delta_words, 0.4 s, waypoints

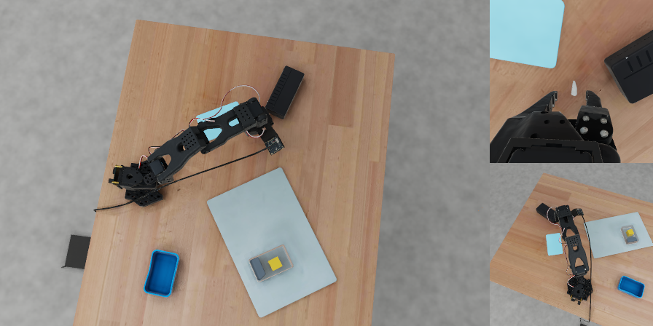R 36 1269 380, 2 100 1, 85 -2 53, 31. Camera 1292, 0 97 23, 100 0 0

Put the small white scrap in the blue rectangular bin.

R down 11 close 3
